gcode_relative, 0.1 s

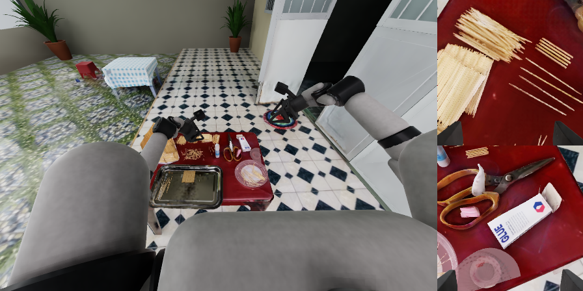R 560 -179 235, 26 62 -74, 92 -39 0, 54. L 589 148 109, 38 -55 -74, -88 -46 -10, 49. Base. Camera 65 61 580, 69 -1 -72, -1 -100 0

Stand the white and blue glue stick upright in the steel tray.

T1 G91 G1 X0.0 Y0.0 Z0.0 A0.0 B0.0 C0.0 S55.5
T2 G91 G1 X-17.3 Y-12.7 Z-5.1 A-0.6 B1.3 C-0.6 S49.8
